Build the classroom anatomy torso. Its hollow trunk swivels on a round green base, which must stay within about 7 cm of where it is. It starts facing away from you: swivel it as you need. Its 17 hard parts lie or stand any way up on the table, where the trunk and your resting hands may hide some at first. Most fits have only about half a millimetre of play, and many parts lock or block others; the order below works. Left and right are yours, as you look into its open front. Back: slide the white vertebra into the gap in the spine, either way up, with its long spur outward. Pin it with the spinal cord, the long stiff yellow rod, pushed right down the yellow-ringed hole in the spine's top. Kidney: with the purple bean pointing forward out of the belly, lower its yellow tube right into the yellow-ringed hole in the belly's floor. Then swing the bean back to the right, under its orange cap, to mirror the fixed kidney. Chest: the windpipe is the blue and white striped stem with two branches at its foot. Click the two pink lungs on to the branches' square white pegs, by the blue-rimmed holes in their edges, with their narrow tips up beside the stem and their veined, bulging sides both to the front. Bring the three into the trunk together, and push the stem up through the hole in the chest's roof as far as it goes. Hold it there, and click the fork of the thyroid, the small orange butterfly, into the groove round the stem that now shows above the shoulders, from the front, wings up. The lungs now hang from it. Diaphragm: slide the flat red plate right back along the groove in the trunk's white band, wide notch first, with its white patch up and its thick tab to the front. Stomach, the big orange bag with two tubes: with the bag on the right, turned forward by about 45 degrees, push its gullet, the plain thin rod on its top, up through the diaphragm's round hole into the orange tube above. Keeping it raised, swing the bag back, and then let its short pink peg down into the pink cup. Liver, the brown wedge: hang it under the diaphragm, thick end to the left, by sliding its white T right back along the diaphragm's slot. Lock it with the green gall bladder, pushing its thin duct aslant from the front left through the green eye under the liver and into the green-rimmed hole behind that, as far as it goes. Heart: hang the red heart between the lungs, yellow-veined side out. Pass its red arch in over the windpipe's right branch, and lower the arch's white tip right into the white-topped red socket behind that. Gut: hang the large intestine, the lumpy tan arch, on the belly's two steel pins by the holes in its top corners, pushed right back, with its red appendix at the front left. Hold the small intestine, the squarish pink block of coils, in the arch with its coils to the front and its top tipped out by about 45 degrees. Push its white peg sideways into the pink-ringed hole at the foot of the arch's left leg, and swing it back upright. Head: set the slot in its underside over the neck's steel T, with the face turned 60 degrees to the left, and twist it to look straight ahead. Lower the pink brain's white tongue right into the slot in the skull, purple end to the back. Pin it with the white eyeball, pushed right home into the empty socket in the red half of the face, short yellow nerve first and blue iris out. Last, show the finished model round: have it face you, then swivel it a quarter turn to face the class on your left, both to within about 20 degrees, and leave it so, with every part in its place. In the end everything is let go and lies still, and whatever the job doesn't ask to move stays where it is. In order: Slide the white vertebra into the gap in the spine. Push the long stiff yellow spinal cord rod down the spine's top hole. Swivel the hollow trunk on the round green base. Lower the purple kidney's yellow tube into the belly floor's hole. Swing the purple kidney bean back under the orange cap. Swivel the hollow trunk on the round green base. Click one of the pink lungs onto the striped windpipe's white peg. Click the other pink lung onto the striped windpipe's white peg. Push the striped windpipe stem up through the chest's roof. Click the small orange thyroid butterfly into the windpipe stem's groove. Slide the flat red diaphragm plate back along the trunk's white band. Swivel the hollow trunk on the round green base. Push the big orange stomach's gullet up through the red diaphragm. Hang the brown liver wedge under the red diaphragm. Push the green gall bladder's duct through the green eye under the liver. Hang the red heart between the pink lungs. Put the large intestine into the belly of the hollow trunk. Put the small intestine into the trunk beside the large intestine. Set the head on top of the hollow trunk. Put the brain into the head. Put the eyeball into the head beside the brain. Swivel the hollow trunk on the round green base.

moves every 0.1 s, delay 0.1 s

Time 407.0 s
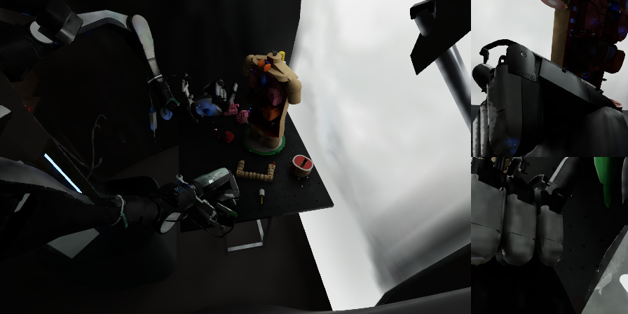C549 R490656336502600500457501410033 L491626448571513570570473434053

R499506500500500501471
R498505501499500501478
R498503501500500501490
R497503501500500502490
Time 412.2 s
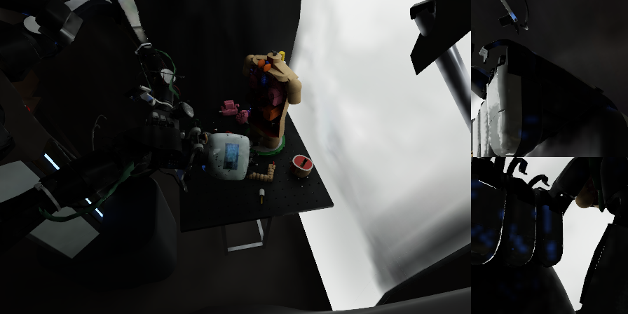C549 R490607354515510598403482516012 L466605372589486458469548418033

R494489508511502506491 L517478512488501495500
R492488509512502506491 L511489507494499498500
R490486510514503509491 L504497502
R488482512516502510491
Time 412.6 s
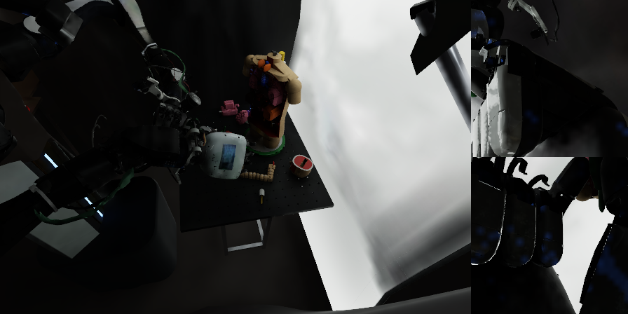C549 R487603357518496598406470516012 L471599376588477460471540413033

R488481513516502510491 L499499499
R489482511515501509491 L499499499
R490484509513500508491
R492487507510500506491
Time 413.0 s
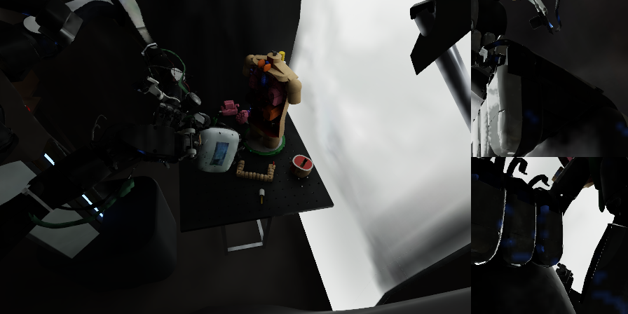C549 R483597362522478595412454510012 L471599376588476460471540413033

R494489506508500505491
R495491505506500504491
R496492503505500503491
R496493503505500503491
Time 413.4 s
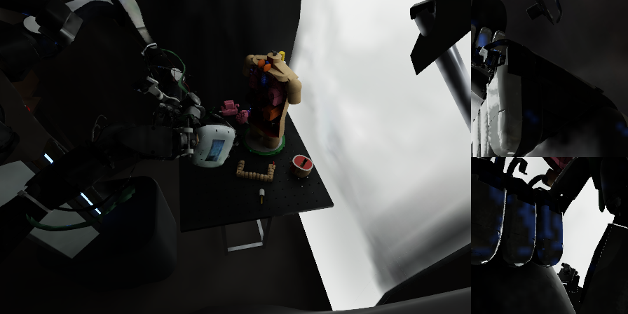C549 R480592365523470592415448504012 L471598375588476459471540413033

R496494503505500503491
R496494503504500502491
R497494503504500502491
R498496502503500501491
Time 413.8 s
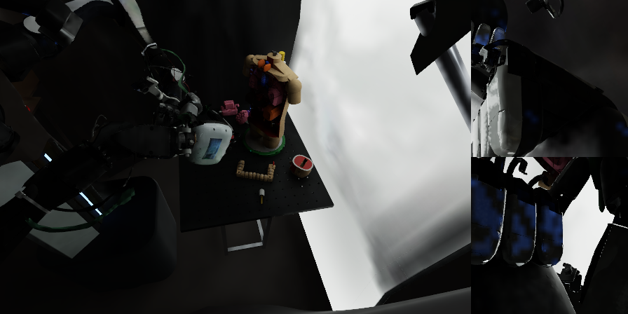C549 R478590366524466591417445501012 L471598375588476459471540413033

R499498500
hold
hold
hold
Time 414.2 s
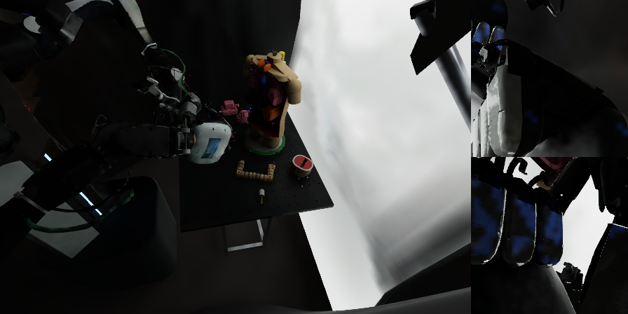C549 R478590366525464590417444500012 L471598375588476459471540413033

hold
L501496497499495506500
L502493494499489512500
L499490492498487515500
L499490492498487515500
L504494494499492510500
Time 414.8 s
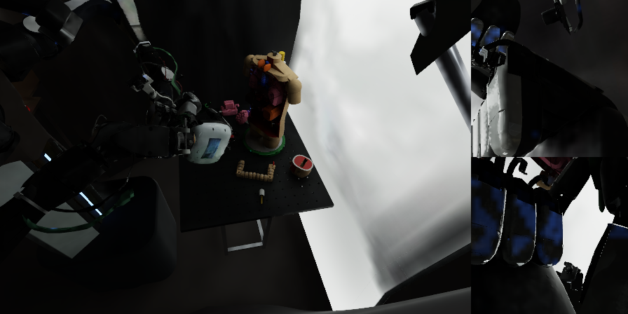C549 R478590366525464590417444500012 L472596373596490473478534409033

L507497496500498503500
L510500498
L508501500
L506500499
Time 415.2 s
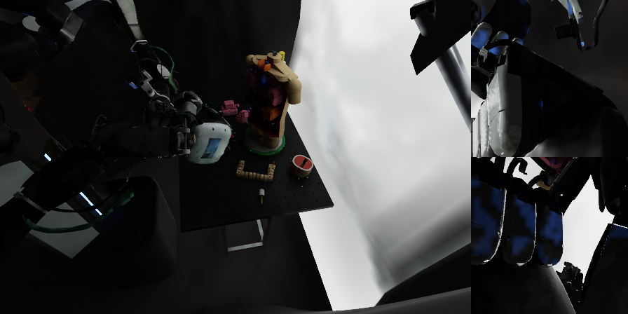C549 R478590366525464590417444500012 L474594371597495477480532407033

L507500499
L509500499
L509500499
L506500499
